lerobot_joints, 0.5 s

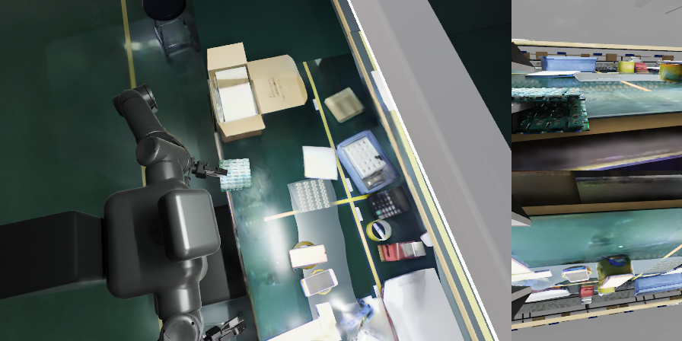R joints 92 -49 -6 -125 51 9 -45, 96 -307 82, 91 24 -34, 37 -9 93, 58. L joints 59 67 -29 -115 -47 28 58, 138 282 40, 93 -33 -18, -18 3 -98, 29. Camera 197 -114 1213, 7 31 -95, 98 -22 0
{"right_j1.pos": 91.8, "right_j2.pos": -49.4, "right_j3.pos": -5.9, "right_j4.pos": -125.3, "right_j5.pos": 51.1, "right_j6.pos": 8.6, "right_j7.pos": -45.1, "right_grip.pos": 55, "left_j1.pos": 59.0, "left_j2.pos": 66.6, "left_j3.pos": -29.5, "left_j4.pos": -115.2, "left_j5.pos": -46.8, "left_j6.pos": 28.4, "left_j7.pos": 58.1, "left_grip.pos": 27}

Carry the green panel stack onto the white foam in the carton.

{"right_j1.pos": 91.8, "right_j2.pos": -49.4, "right_j3.pos": -5.9, "right_j4.pos": -125.3, "right_j5.pos": 51.1, "right_j6.pos": 8.6, "right_j7.pos": -45.1, "right_grip.pos": 55, "left_j1.pos": 69.1, "left_j2.pos": 77.2, "left_j3.pos": -27.2, "left_j4.pos": -128.3, "left_j5.pos": -42.7, "left_j6.pos": 40.7, "left_j7.pos": 48.2, "left_grip.pos": 38}
